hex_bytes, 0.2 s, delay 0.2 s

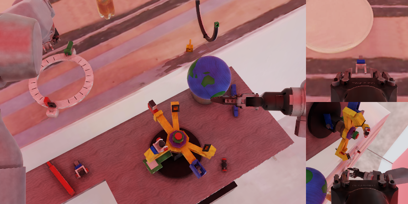R 164 761 398, -98 15 11, -19 -85 -50, 62. L -350 863 651, -21 91 37, 86 -1 51, 47. Camera 882, 0 89 46, 100 0 0

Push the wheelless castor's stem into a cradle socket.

80080080080080080063080180580D806804807F54
